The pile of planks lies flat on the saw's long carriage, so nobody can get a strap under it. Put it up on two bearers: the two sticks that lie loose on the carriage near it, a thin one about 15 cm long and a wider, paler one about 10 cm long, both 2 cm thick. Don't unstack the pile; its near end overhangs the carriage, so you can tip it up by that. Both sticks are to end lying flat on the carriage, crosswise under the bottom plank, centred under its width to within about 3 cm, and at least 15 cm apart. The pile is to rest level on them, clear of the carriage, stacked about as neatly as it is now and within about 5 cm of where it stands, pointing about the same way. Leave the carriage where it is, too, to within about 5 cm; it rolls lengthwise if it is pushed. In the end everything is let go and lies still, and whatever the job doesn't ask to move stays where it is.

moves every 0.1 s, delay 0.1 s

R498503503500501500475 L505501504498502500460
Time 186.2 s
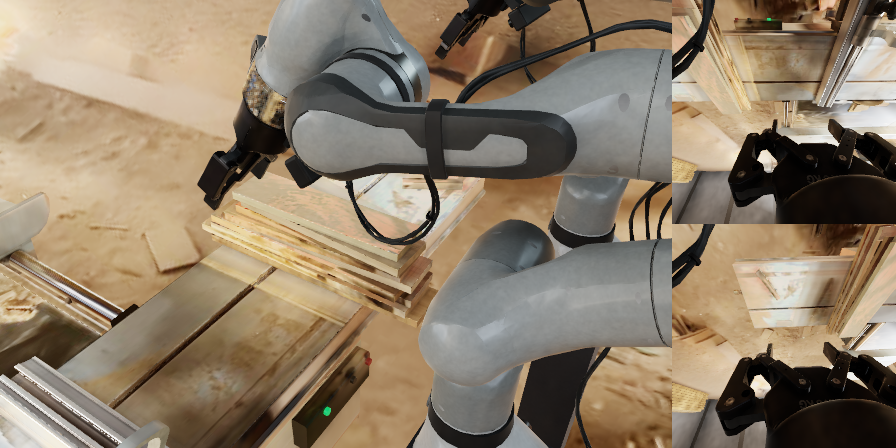C536 R557627567460588525442497418088e670583469 L465624435459588525445498417088e598582364

R496506505499501499475 L511502508495503500460
R491511510499502498478 L522505514491506501460
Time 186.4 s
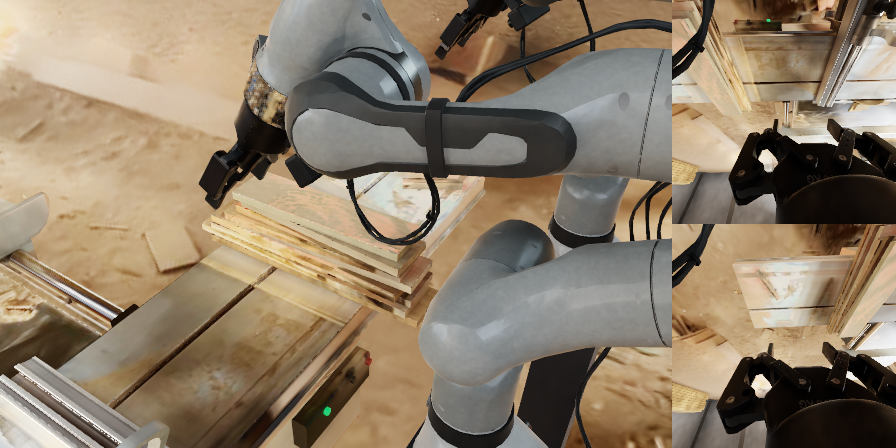C536 R556628568460588525442497419080e670582470 L466625436459588524443496418080e598582364

R489512513499503498487 L528507517488508502465
R484518518498506497500 L542512520481512504474
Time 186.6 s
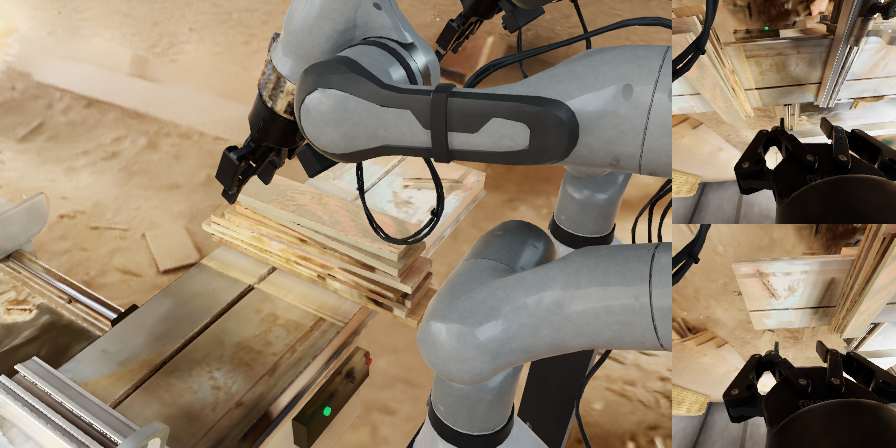C536 R555631570462589525441497419065e667579472 L471626439460589519439489422061e599583363

R482523521497507495500 L551515521476514505484
R477528526495509493500 L558517516472515509493
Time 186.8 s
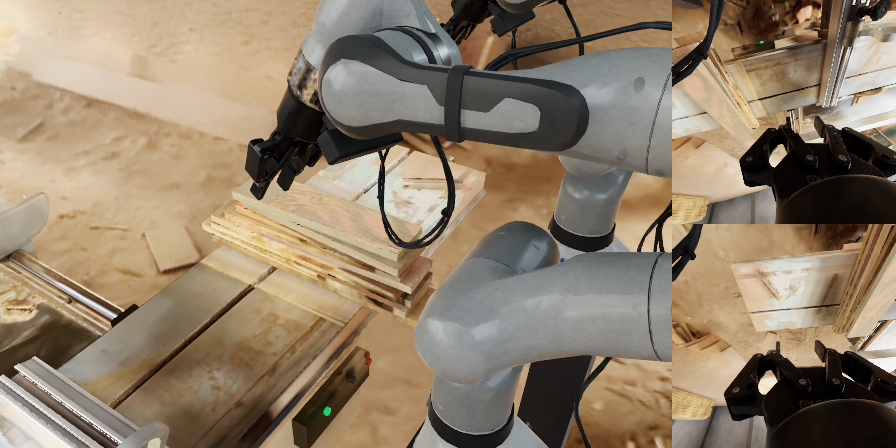C536 R552635573465590525437497422063e662573475 L480629444458590509432476431043e600585361

R474529528494512493500 L558518509470516511500
R474530529493514492500 L556518501469518514500
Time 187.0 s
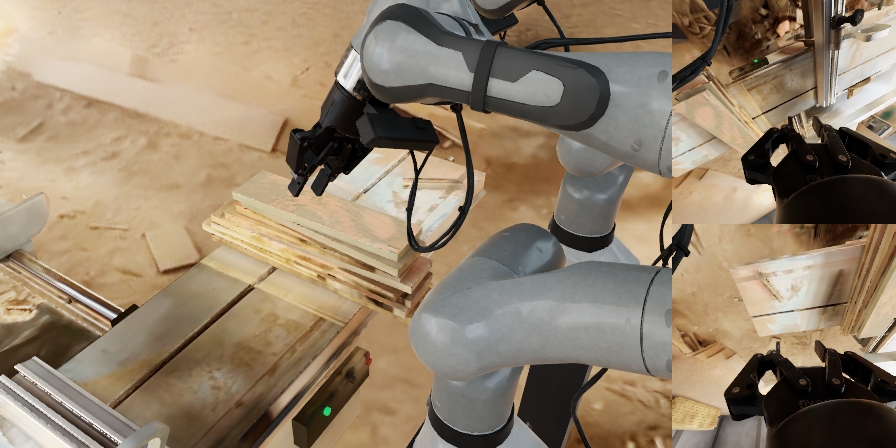C536 R547641578471593523431497427063e652565482 L492632447453588495426458447040e600589358

R475531527492514492500 L553516497469519516500
R476530527490515491500 L548513495470521519500
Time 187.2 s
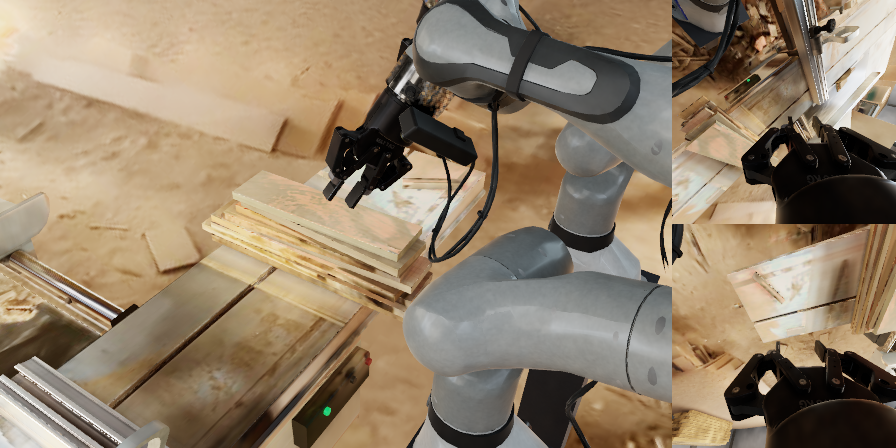C536 R542648584479596520424497435063e639559490 L504636447442580483426440470040e599592352

R476529526489517491500 L546511495470523521500
R476528525487518492500 L543509499472526521500
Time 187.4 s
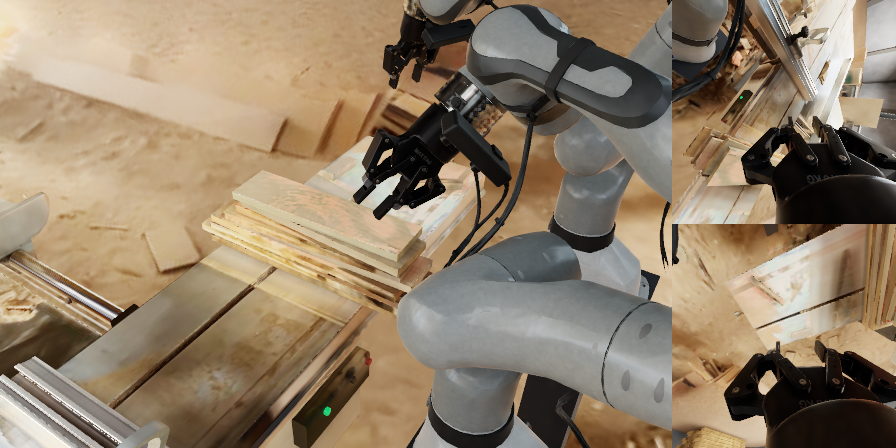C536 R537655589487598515417498445063e627555500 L514638446428566477433426498040e595595346

R477528523486519493500 L541508502473528520500
R479528523485519494500 L540512509474530518500
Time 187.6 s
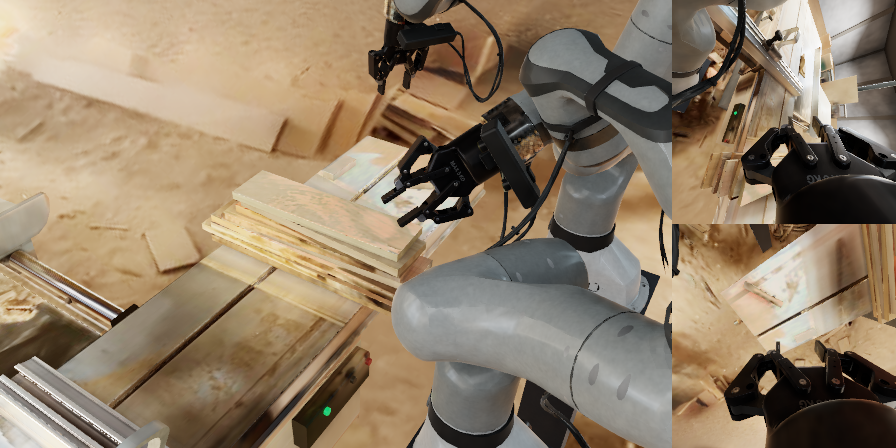C536 R533662594495600507410498457063e616555510 L523640446415549482447419527040e589596340

R478527522484519494500 L540515513475531517500
R479527520483520495500 L542523519476530516500
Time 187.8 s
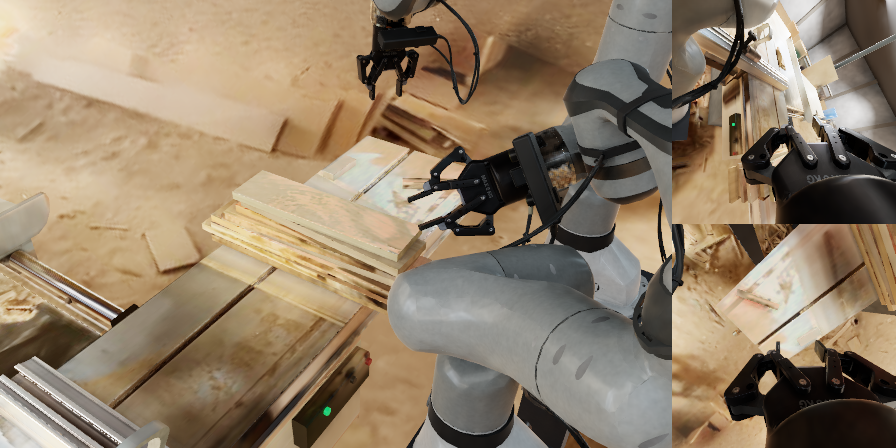C536 R528668598499600496404498471063e606558521 L532642449407535494467422553040e580594336

R480526520482521497500 L542529521477529514500e481467517
R481525518482522499500 L541539522477527512500e497464530
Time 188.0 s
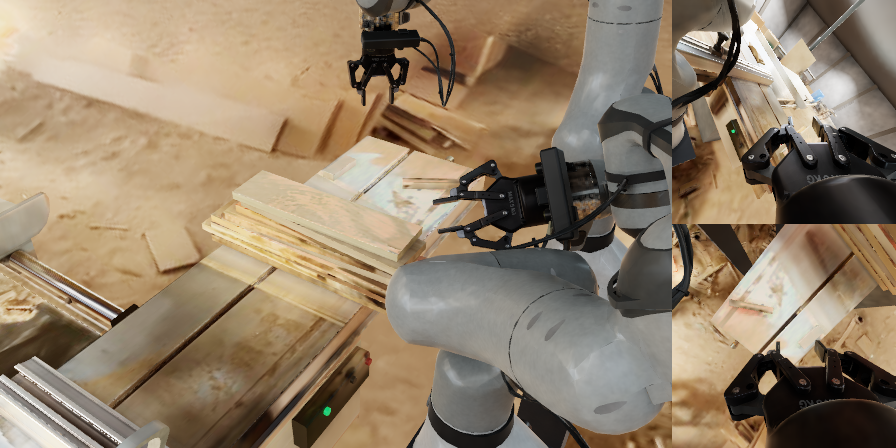C536 R524674602501599483401499487063e598562531 L541647453404525511491431571040e575589337

R482525517482522500500 L540545521478525510500
R482525516481521501500 L535554519480521509500
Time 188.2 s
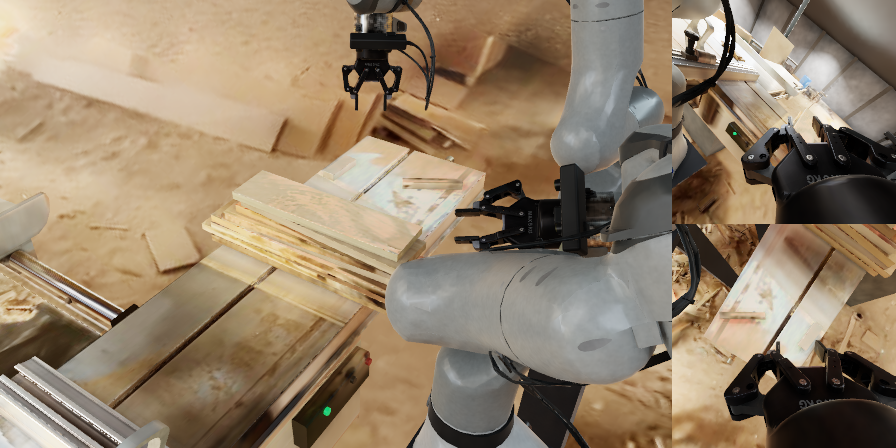C536 R521680606498596471400499504063e592568540 L549656457406520527512444582040e574582343

R483525515481522503500 L531559519481518508500
R485525515482522505500 L521566519482514507500
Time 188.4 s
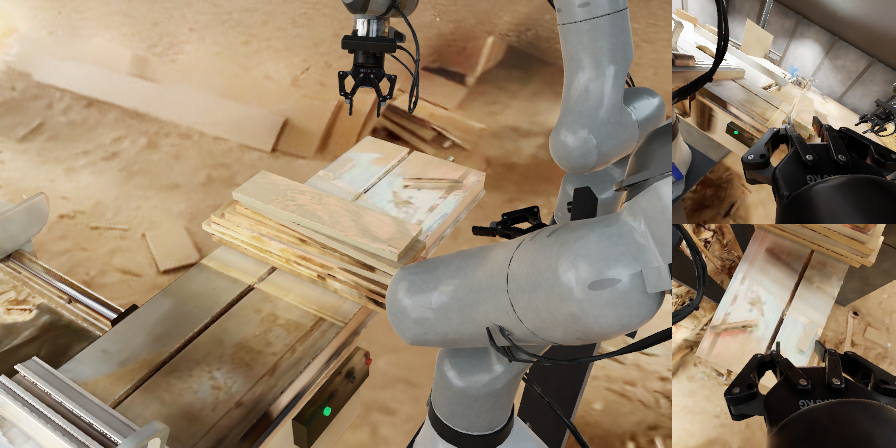C536 R517685609491591458402500520063e588575548 L557667461410519539528458586040e579577351

R486525513482522507500 L515569518484513507500
R486523509484520507500 L503571516486511506500
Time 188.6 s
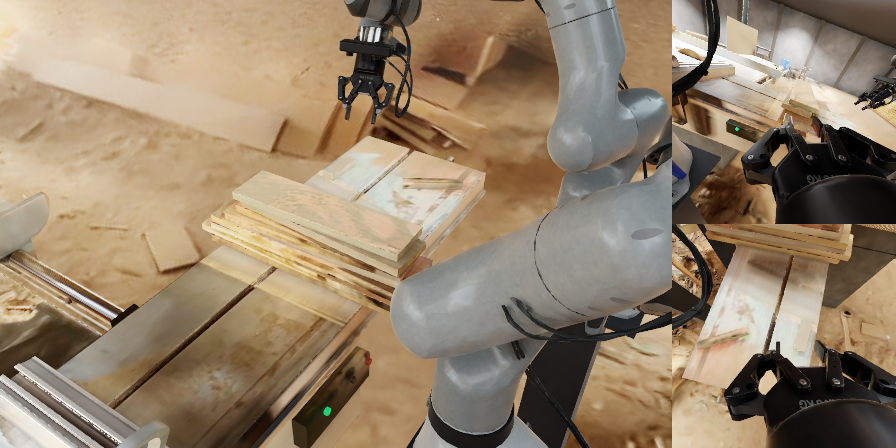C536 R515691612480584449407500537063e586581555 L561681464413521545539472588040e589577360

R488523509486518507500 L497572514488509506500e560545521
R492518505490514506500 L487568513489507505500
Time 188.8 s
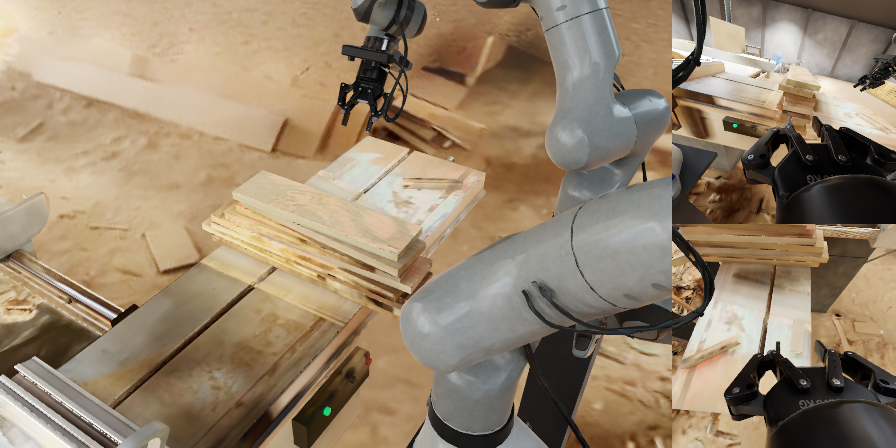C536 R513696614468576444413500550063e587586561 L561695468416522550547483587040e601584366

R494516504493510505500 L483566512490505504500
R496512502497505503500 L480551510492504503500
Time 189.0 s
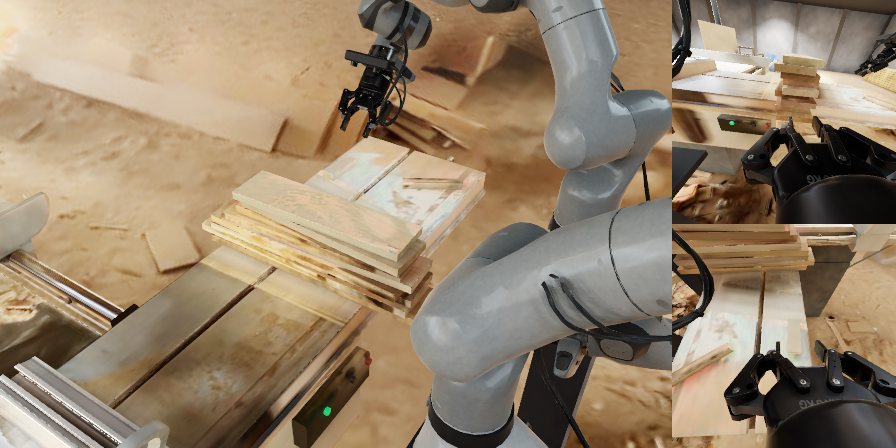C536 R511700615460571442418501558063e587589564 L558709470418523552551491585040e612595370

R497509500 L482539508494503503500
R497503500 L488524505497502501500
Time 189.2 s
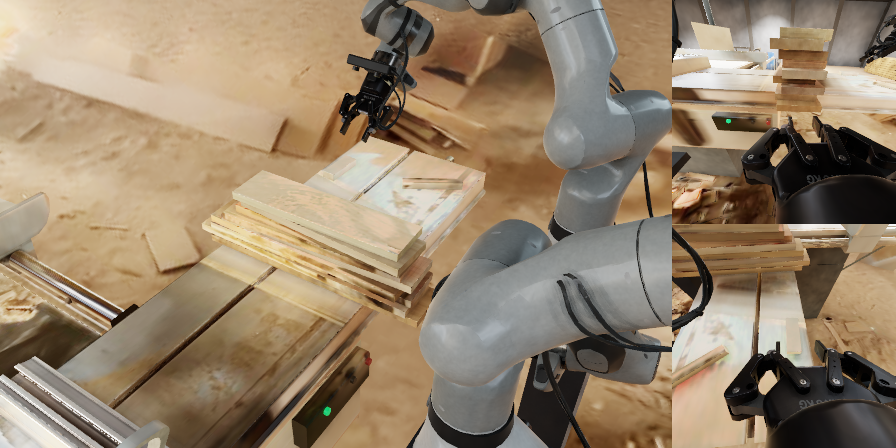C536 R511703615457569442420501560063e587591565 L553720472418524553554497584040e619605373

L491517503498501501500
L496508501
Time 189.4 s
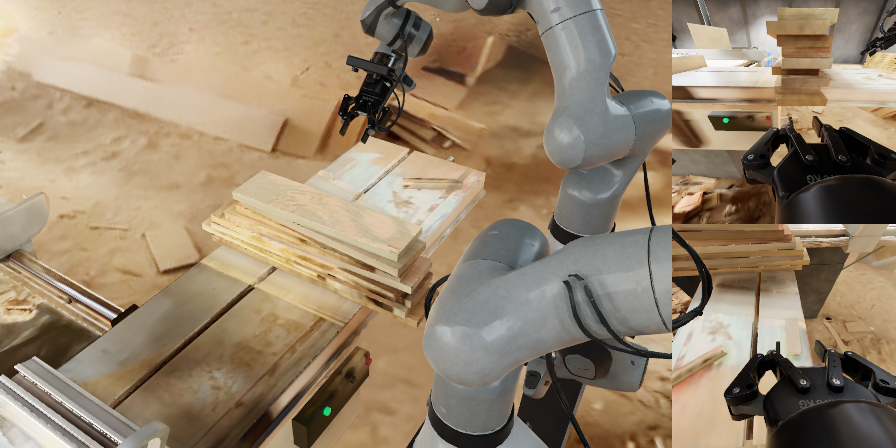C536 R511703615457569442420501560063e587591565 L551724473419524553555499584040e622610375

L500503501
hold
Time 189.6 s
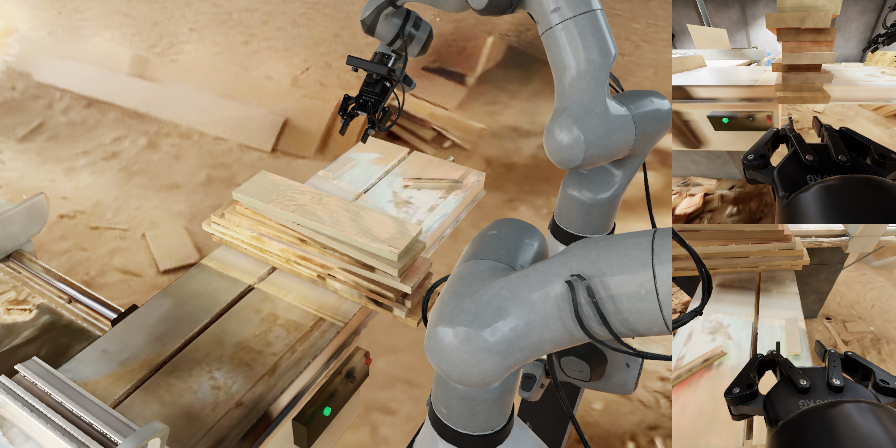C536 R511703615457569442420501560063e587591565 L550725473419524553555500584040e623612376

hold
hold
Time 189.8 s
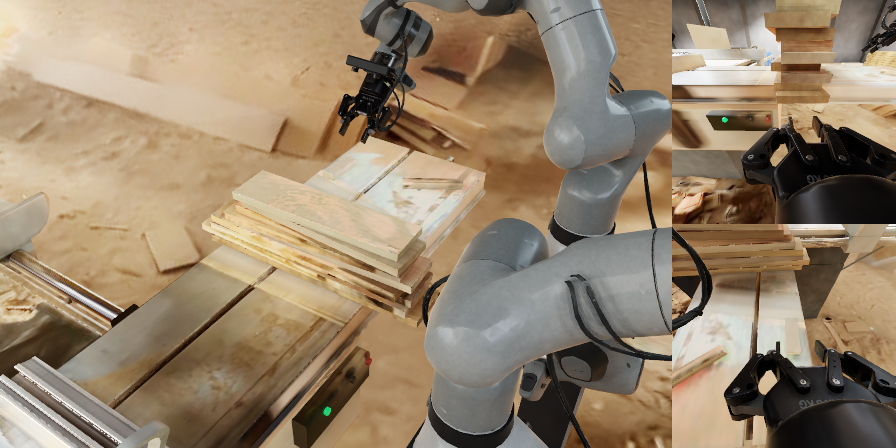C536 R511703615457569442420500560063e587591565 L550725473419524553555500584040e623612376

hold
R499505498 L497500502
R498509497 L493501504
R497519494 L485503511
